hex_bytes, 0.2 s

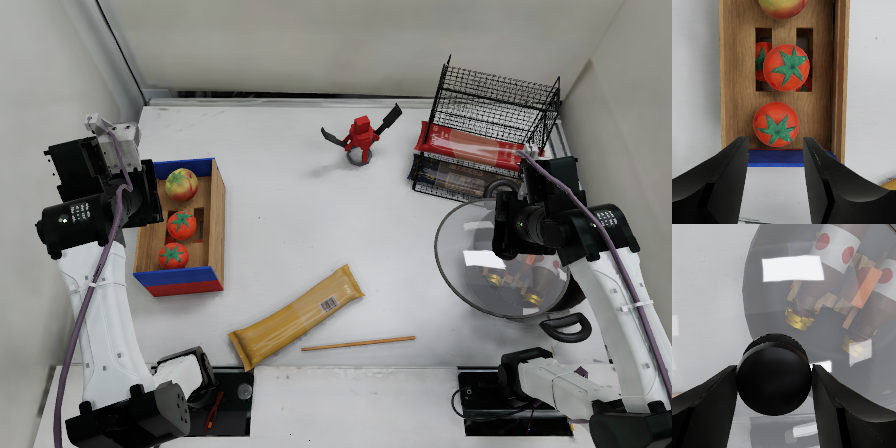R 319 732 379, 4 84 54, 100 1 -8, 47. L -326 677 414, -8 71 70, 99 0 11, 36. Camera 951, 1 87 49, 100 -1 0

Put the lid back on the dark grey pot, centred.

84693A866725802944FAA80080080080080080097D
